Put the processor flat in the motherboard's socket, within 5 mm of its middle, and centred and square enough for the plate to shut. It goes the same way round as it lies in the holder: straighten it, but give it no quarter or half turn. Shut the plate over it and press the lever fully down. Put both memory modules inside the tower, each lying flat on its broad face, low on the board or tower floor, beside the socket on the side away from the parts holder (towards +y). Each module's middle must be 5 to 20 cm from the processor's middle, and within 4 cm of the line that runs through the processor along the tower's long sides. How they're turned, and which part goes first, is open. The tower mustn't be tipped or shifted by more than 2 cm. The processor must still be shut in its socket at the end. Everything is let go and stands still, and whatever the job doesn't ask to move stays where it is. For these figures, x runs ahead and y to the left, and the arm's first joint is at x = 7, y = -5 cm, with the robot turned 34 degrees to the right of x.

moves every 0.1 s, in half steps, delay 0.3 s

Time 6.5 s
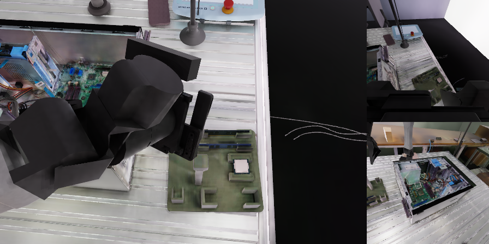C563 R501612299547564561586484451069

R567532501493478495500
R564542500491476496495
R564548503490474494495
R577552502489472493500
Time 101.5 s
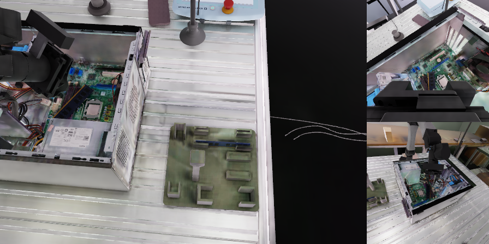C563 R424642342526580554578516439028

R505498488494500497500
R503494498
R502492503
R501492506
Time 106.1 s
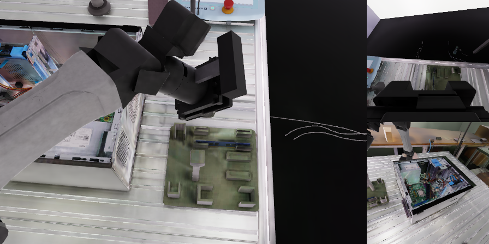C563 R512626314567574511500515401028

R516568488494506517500
R511556491494504515500
R505566488494504517500
R500564488494504517500
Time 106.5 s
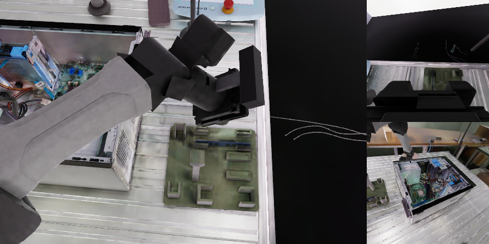C563 R519633315564576507496512401028

R501562490495504516500
R502546492498504513500
R502538492500504512500
R503532494500504509500
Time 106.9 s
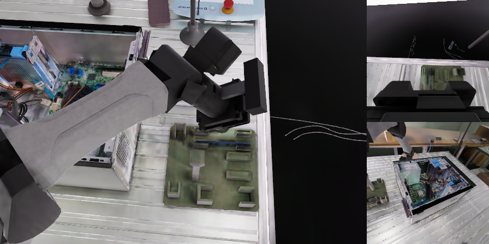C563 R519643314559581502495506400028

R506530494500504509500
R503532494500504509500
R503530494500504509500
R502528492502504508500
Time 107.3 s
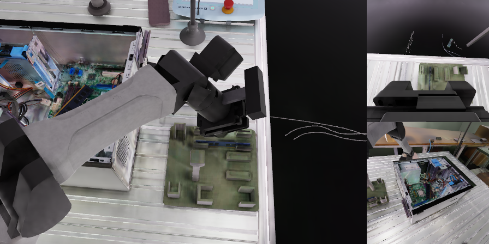C563 R518649314556583499495502400028

R503526494502504508500
R503526494502504508500
R503526494502504508500
R503520494502504508500
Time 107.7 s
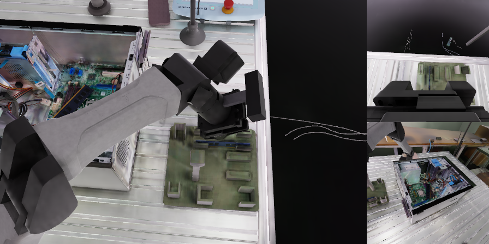C563 R518651314555584498495501400028

R503512494504504507500
R503506494506504506500
R503506494505504504500
R503506494505504504500
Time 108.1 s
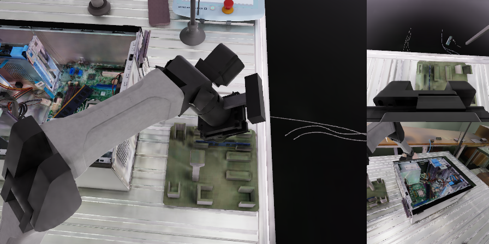C563 R518654314553585497495499400028

R503506494505504504500
R501506497504504502500
R498504501
R497504502
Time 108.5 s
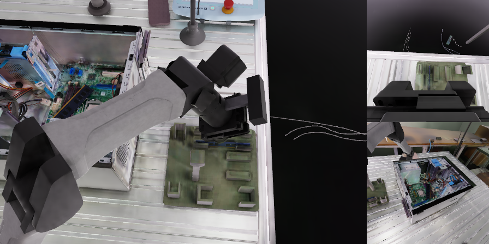C563 R519654313552585497494501400028

R497504502
R497504502
R498504501
R498504501
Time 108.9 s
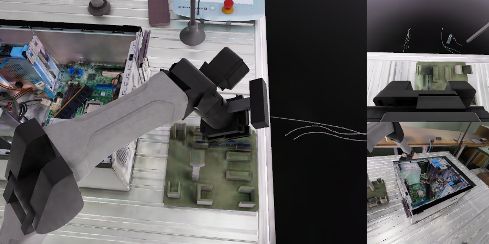C563 R519654313552585498492502400028

R497504499
R498504501
R497504499
R497516499498500504500
R499526498496500505500
R501532497495500507500
R501524497496500505500
R502514499
R504500502500500500500
R506498503
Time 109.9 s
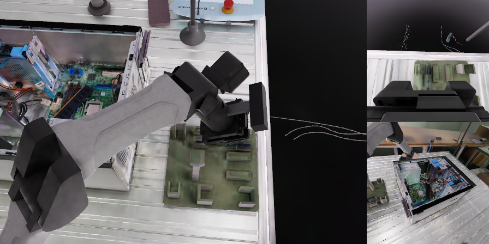C563 R518660312549587495492499400028

R506504503
R506508503500500500500
R506506503
R507502505
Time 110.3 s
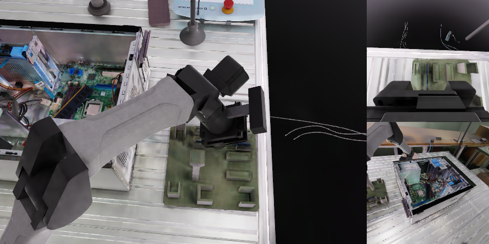C563 R518661312548588494492498400028

R507496505
R507492505
R507490505
R507490505
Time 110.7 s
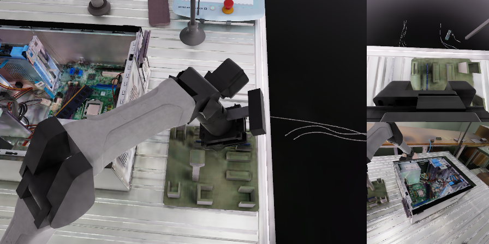C563 R518663312547588494492497400028

R507492505
R507490505
R507492505
R507492505
R506494503
R504496502
R504498502
R504498502
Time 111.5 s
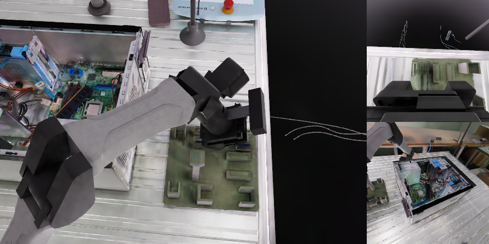C563 R518662312547588494492497400028

R504498502
hold
hold
hold
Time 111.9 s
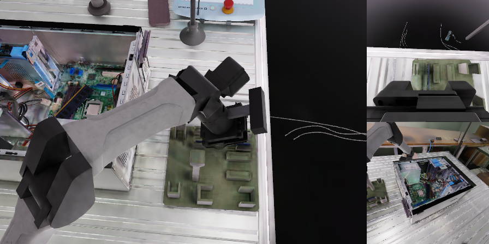C563 R519662312548588495492498400028

R500502500500500500495
R500502500500500500495
R500502500500500500493
R500502500500500500493
R500502500500500500493
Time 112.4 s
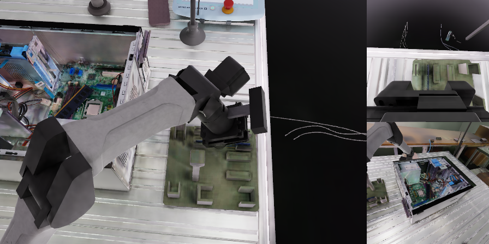C563 R519662312548588495492498400020

R500502500500500500495
R500502500500500500495
R500502500500500500495
R500502500500500500496
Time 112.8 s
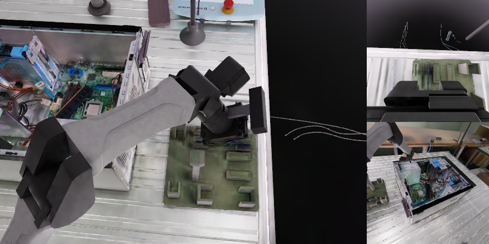C563 R519662312548588495492498400010

R499502498500500500495
hold
hold
hold
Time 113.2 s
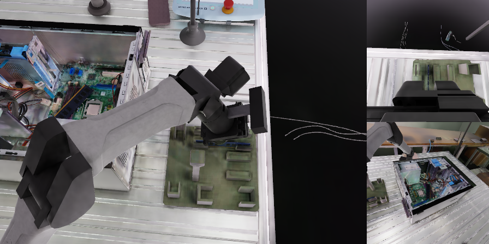C563 R519662313548588495492498400001

R499502498499500503507
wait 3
R499488498502500499500
R499474498504500495500
R499448498507500492500
R500422500511500487500
R500376500516500479500
R503332501521500472500
R503344501517500474500
R502334499522502469500
R499334498522502467500
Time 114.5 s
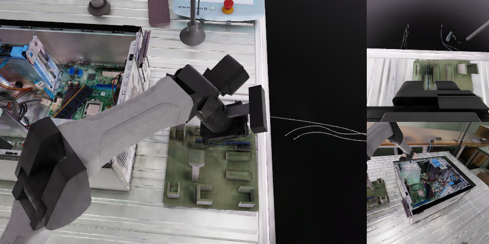C563 R519652313553585499492504400001

R485328502527502459500
R471318505532502452500
R475356505526502460500
R461374520517492470500
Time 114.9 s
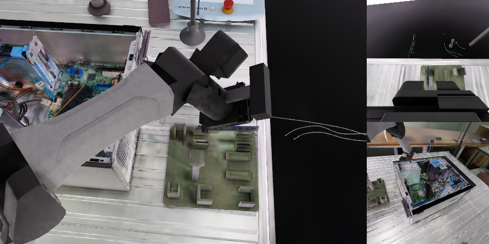C563 R520637313561579506493513401001

R444396532511480480500
R418424530501470490500
R402434526495464496500
R398440519492464498500
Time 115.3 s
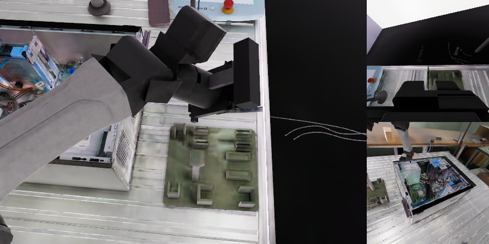C563 R514619316571568516499524403001

R391456514489464501500
R386472510487464505500
R379482506485464506500
R404484497487472505500
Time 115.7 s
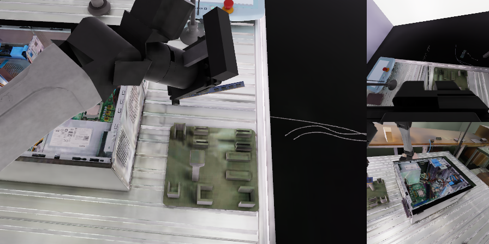C563 R503613322569567527515523404001

R406484496487474505500
R403482495489472504500
R389482499487468505500
R405480494489474504500
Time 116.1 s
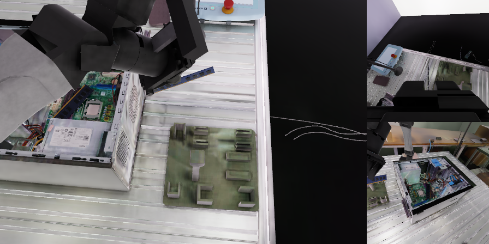C563 R492613326563570533527520406001

R406476496490472503500
R405478494489472504500
R394478496489468504500
R410474491490474503500
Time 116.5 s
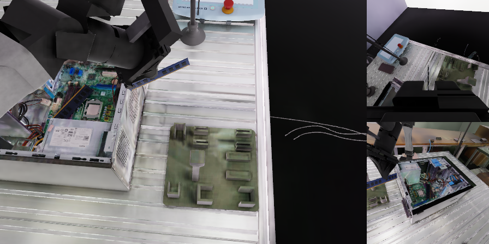C563 R481614330556574538538517409001

R408470492492474502500
R407466491492472502500
R399464495492468502500
R414458494496474500500
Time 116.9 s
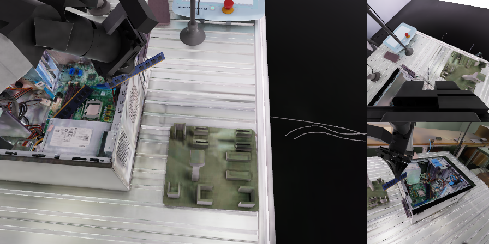C563 R469615333549578540549514414001

R415460496496472500500
R415464496494472501500
R403468500492468502500
R395480505490462503500
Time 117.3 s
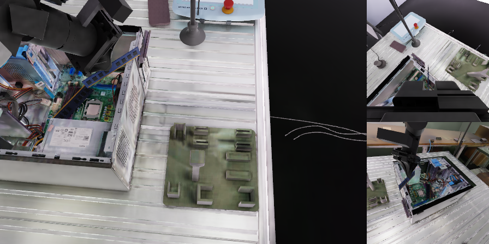C563 R457615336541580543559513420001

R393498506485458506500
R416510497482464505500
R426530496487472510500
R428542495493480511500
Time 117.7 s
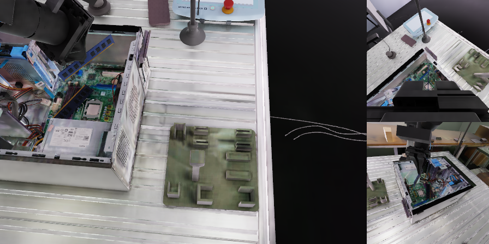C563 R443611340533581549571513431001

R428550495496486514500
R437558499503490514500
R451550507514494517500
R465546511523498517500
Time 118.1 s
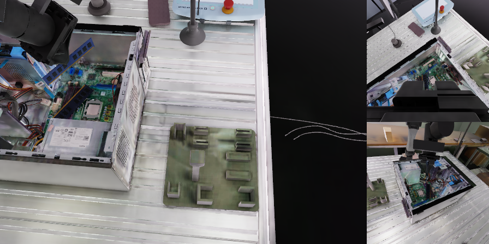C563 R433621340522587544577511438001

R474512515525498511500
R475506521529500511500
R476506527533500509500
R474518519529500511500
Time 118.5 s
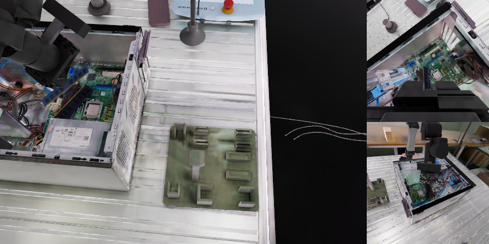C563 R427637337513591540577516439001

R478508517526500509500
R481498520525500507500
R483488523526500506500
R483488519524500505500
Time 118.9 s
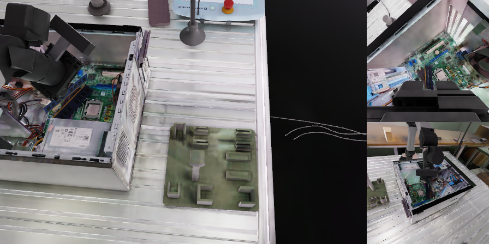C563 R424646338508589545576524440001

R485486513521500504500
R486482512520500503500
R487480510520500503500
R487480510517500502500
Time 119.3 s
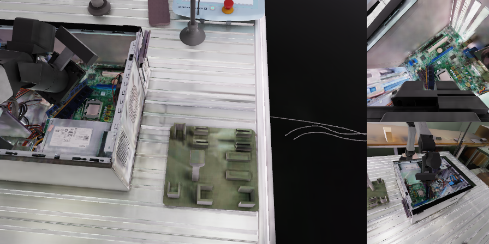C563 R423651340506587549575529440001

R486478508517500502500
R487478510517500502500
R490478506514500501500
R491472505514500501500
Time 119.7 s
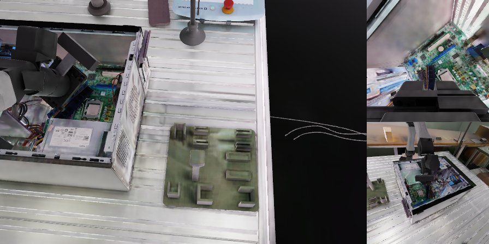C563 R422653340504586552574532441001

R491468505513500499500
R492468502512500500500
R492468502511498499500
R494468501511500499500
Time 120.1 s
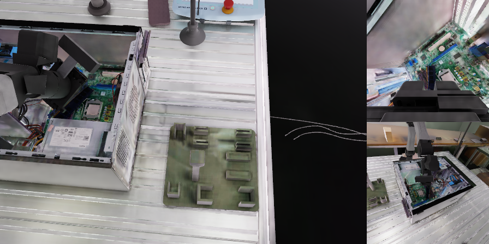C563 R422654341504585553574534441001

R494472501509500500500
R497480502506500499500
R496494500
R496504498
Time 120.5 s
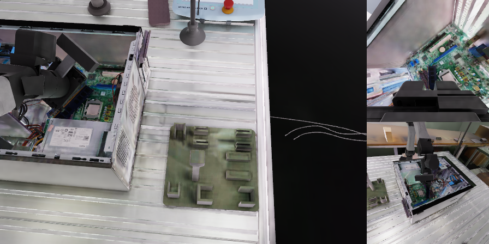C563 R422650341504582557574536443001

R496506498
R496504498
hold
hold
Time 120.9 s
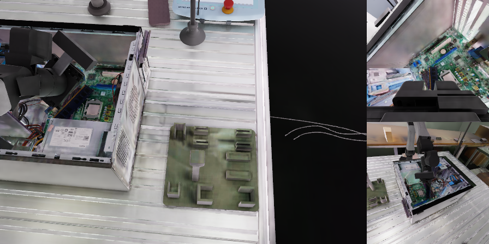C563 R421650341504582558574536443001

R502504499
R502504499
R502504499
R502504499
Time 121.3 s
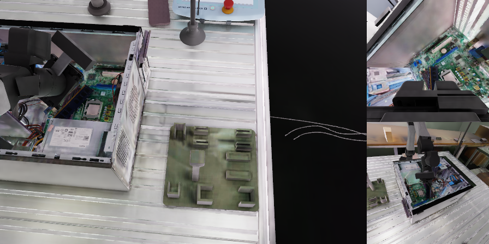C563 R421650341504582558574536443001

R502504499
R502504499
R502504499
R502512499
R501520497
R499526498
R499528503
R499528507
R499530510
R499526507
R499522507
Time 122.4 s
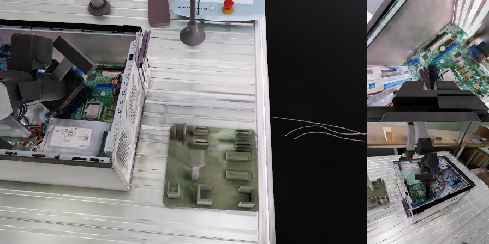C563 R421653340504582557574536443001

R500516509500500500514
R500514509500500500513
R501516506498500501509
R500516504
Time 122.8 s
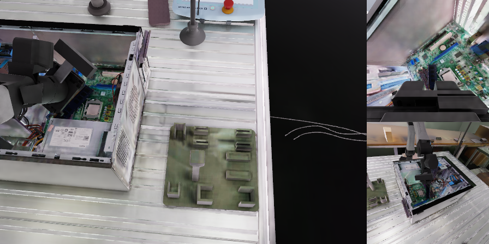C563 R420654340504581558574537444005

R499514503
R501508502
hold
R504498500498500497505
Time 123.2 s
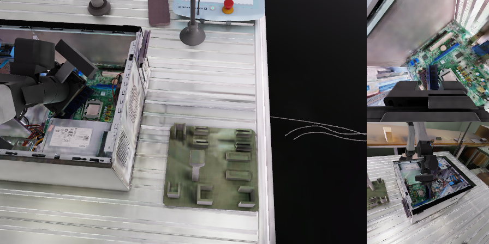C563 R420656341504582557574536443014

R509496495496500493505
R513496490491500489506
R516494488488498484500
R519492485485498481507
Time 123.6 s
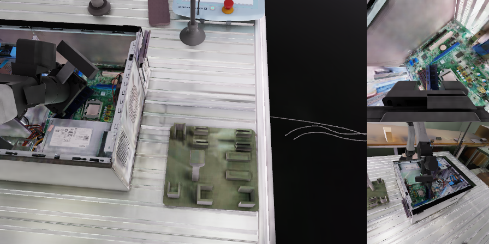C563 R421657341505582557574536443019

R521490481481498479505
R520486479482498480506
R518486476480496481500
R514474476481496483500
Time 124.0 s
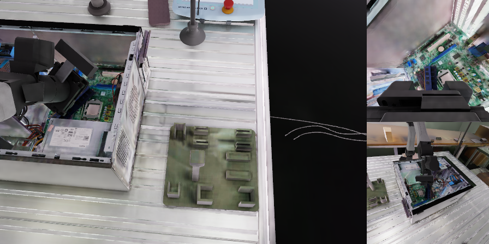C563 R422656341510583555575530441026

R510460478482496485500
R505430484482496485500
R499408487481498483500
R499428482480498486500
